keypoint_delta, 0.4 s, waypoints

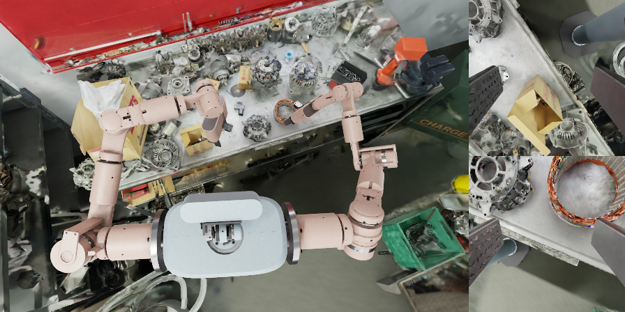R 290 1120 598, -32 93 17, 76 15 64, 82. L -53 977 441, 11 99 -3, -28 0 -96, 82. Camera 1253, 0 94 34, 100 0 0

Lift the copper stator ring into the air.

R522523558477483523460473543 L501500499
